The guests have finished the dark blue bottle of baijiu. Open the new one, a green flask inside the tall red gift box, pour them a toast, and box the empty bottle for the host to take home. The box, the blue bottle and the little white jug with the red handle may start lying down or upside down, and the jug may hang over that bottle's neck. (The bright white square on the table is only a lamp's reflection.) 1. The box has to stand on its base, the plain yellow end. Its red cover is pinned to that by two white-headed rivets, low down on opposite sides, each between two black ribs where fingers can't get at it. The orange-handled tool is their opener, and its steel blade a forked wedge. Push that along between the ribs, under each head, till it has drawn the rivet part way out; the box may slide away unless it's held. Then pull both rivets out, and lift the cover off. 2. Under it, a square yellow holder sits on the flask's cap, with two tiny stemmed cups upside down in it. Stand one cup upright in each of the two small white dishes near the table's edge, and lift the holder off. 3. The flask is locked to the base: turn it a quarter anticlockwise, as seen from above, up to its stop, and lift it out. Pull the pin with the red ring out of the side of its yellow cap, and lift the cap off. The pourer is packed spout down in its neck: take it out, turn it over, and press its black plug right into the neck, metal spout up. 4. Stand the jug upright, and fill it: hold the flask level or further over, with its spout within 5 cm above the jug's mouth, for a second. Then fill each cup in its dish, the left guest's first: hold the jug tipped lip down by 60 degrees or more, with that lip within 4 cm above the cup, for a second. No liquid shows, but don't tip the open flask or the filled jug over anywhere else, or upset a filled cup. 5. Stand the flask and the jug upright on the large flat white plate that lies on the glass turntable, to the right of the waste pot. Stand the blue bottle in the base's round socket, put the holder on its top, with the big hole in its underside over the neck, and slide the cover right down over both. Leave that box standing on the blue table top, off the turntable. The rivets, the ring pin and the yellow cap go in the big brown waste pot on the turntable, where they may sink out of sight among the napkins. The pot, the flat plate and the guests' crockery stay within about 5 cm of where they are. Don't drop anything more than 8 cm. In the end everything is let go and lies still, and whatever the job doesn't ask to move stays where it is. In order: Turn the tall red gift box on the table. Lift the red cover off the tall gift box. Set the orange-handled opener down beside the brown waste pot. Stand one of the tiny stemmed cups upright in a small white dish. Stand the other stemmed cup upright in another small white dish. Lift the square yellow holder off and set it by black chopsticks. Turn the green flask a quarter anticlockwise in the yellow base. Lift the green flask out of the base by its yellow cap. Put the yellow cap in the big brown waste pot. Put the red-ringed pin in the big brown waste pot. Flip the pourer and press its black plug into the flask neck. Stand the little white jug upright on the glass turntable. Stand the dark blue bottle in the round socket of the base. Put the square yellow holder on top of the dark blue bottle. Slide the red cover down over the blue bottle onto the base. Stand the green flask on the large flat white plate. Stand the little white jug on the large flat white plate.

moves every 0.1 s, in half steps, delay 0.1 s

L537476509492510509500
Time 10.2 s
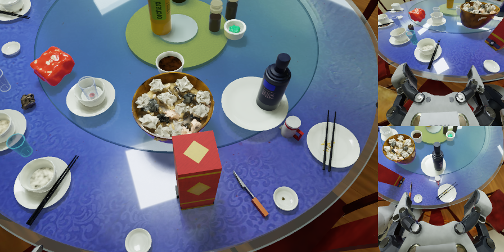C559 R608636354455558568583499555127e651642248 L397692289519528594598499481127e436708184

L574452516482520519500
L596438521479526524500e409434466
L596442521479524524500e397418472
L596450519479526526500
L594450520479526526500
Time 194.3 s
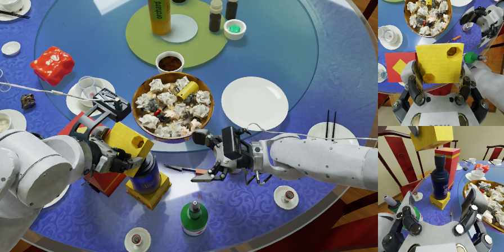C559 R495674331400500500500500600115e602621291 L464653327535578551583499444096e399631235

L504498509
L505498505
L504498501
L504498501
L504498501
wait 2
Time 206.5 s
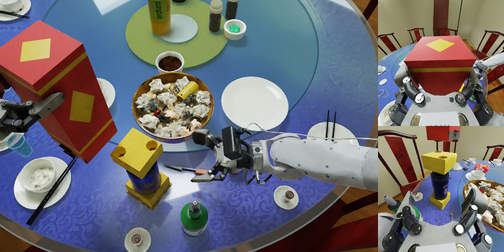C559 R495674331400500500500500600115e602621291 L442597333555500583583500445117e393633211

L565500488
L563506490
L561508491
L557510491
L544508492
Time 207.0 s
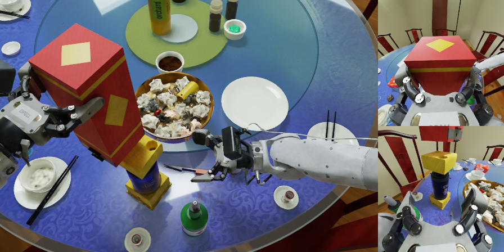C559 R495674331400500500500500600115e602621291 L457599331556500583583500444117e394632212

L534506494
L525508495
L520508494e499510506
L515510495e497510504
L513510496
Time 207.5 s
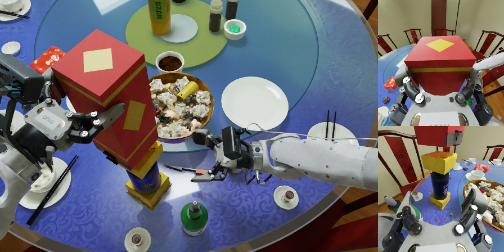C559 R495674331400500500500500600115e602621291 L463601330556500583583500444117e394632213

L509508498
L509508498
L509510498
L507510497
L502506498
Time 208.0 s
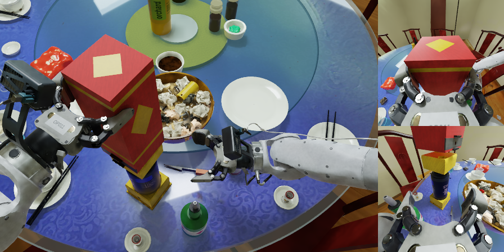C559 R495674331400500500500500600115e602621291 L466603329556500583583500444117e394633214

hold
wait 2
L496506501
L493510503500500498490
L495520503
L498526502
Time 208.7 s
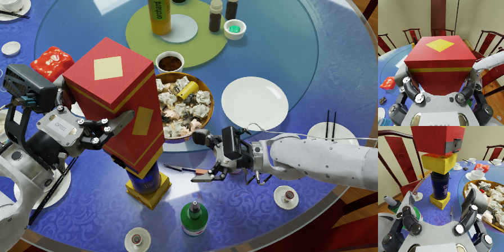C559 R495674331400500500500500600115e602621291 L465605329556499583583500444117e393634213

L500532500
L500530500
L500544500
L500558500
L500574500
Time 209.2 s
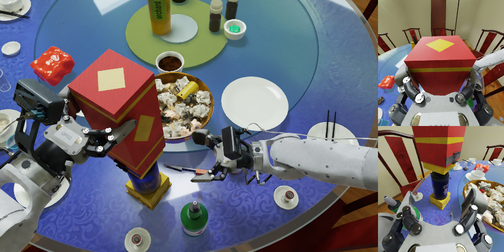C559 R495674331400500500500500600115e602621291 L465614329556499583583500444117e393636211

L500578498
L500550498
L500550500
L500560500
L500552500
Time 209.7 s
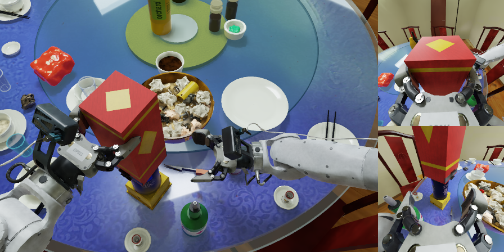C559 R495674331400500500500500600115e602621291 L465629329556498583583500444117e393639208

L500550500
L500560498
L500550498
L500544500
L500542500
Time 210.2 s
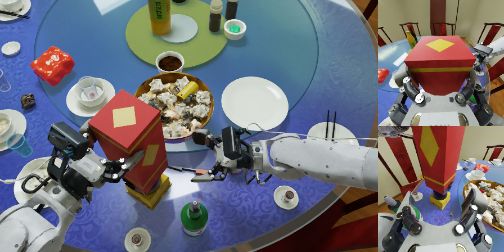C559 R495674331400500500500500600115e602621291 L465640329556498583583500444117e392641207

L500552500
L502530500
L502524500
L502524498
L502526498
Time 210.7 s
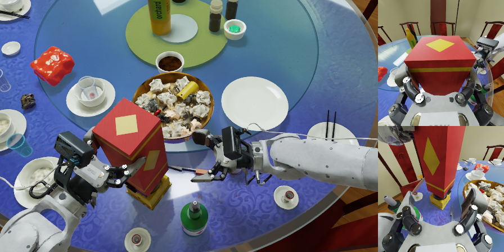C559 R495674331400500500500500600115e602621291 L465648329556499583583500444117e392641208

L502520500
L502516500
L502516500
L502514500
L502514500
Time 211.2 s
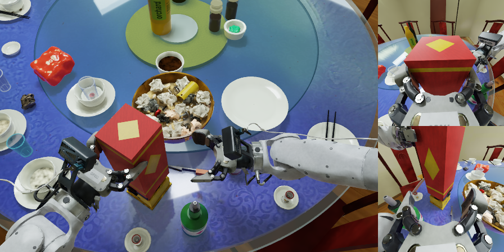C559 R495674331400500500500500600115e602621291 L465652329556499583583500444117e392642208

L500514500
L500508500
hold
hold
hold
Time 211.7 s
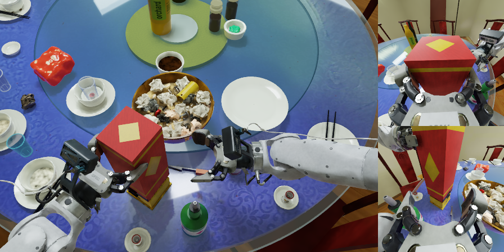C559 R495674331400500500500500600115e602621291 L465654329556499583583499444117e392642208

L504506501
L508512500
L506520499
L504522499
L502524498
L500524500
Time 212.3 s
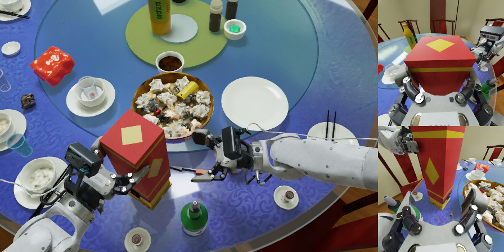C559 R495674331400500500500500600115e602621291 L466657329556499583583500444117e392642209

L500530500
L500534500
L500538500
L500534502
L500528502
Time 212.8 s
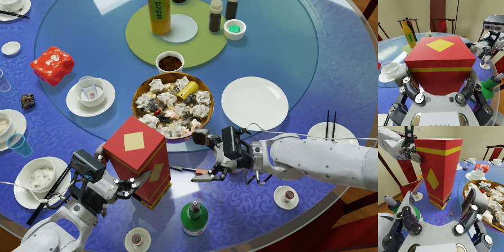C559 R495674331400500500500500600115e602621291 L466665329556499583583500444117e392643211

L500516500
L500514500
L500514500
L500516500
L500514500
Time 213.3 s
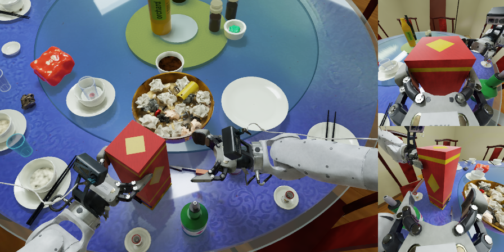C559 R495674331400500500500500600115e602621291 L466669329556499583583500444117e392644212

L500514500
L500514500
L500510500
L500504500
hold
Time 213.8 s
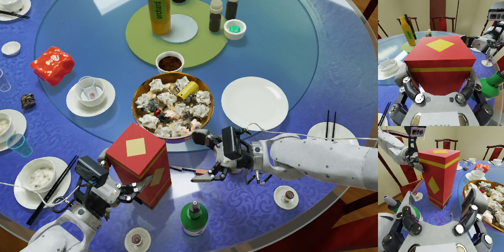C559 R495674331400500500500500600115e602622291 L466671329556499583583500444117e392644213

hold
hold
R516522489500488498495 L500502500500500500514
R535546478501478496495 L500502500500500500510
R543558486501478496500 L500502500500500500509
R541556486501478496500 L482500476
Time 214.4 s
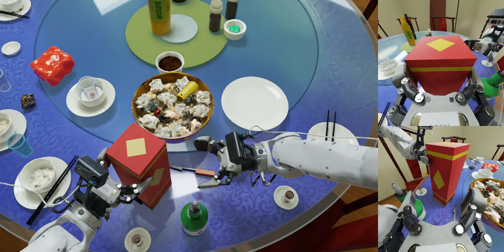C559 R499680327401502488488499599111e603625292 L466671329556499583583500444125e392644212

R540554483501478496500 L464500452
R538554481501478496500 L454500442
R524534492500488498500 L473500462
R514534482501488496500 L463496479
R515544464503480493500 L448490482
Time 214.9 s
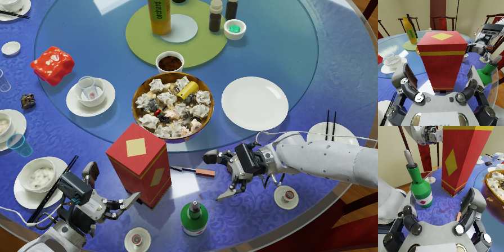C559 R508692322405505470470498595111e603633296 L459672320557499582582500443126e393644200

R514552460502478490500 L434488485
R506550456502480490500 L431484499
R501550451502480488500 L429482511
R500550447504480489500 L423478518
R499532465502488492500 L449486513
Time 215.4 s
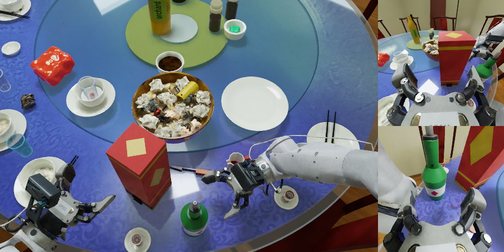C559 R510704310413515453452499588111e600637298 L444669318557499582582499443126e394644193

R499514485e483496503 L447486512
R501504496e487494502 L439482513
L430480517
L453486511
L461488511
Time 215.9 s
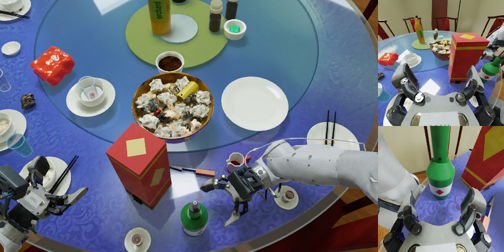C559 R510707307415518450449500586111e597636299 L428666322556499583583500444126e394644193

L464488509
L464488509
L470490506
L478490506
L483490505
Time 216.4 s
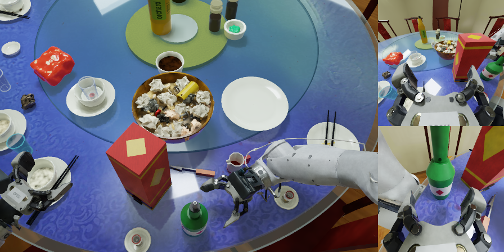C559 R510707307415518450449500586111e597636299 L421664323556499583583499444126e394644195

L485492503
L487492504500500502500
L489492504
L489492504
L489494502
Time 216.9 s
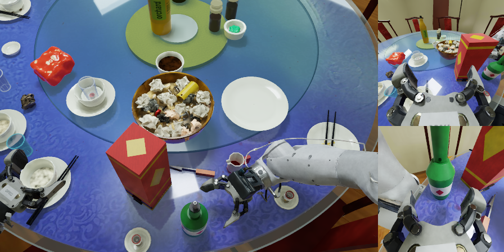C559 R510707307415518450449500586111e597636299 L417663324556500583583500444126e393644196

L494494501
L498494500
L500496500
L500496500
hold
L502496500
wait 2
